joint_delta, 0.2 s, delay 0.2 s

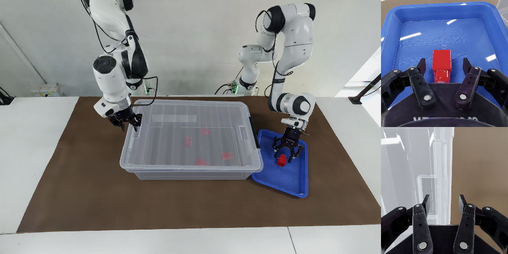R joints 6 0 3 -115 -1 116 12, 549 -311 184, 0 0 -100, -2 -100 0, 52. L joints -5 16 7 -128 -111 151 133, 636 447 29, 69 -35 -64, -45 -89 1, 68. Camera 1050 -68 864, -60 4 -80, 3 100 3

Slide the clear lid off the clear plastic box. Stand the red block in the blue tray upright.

R500500500500501501500448 L499507499506499503505432
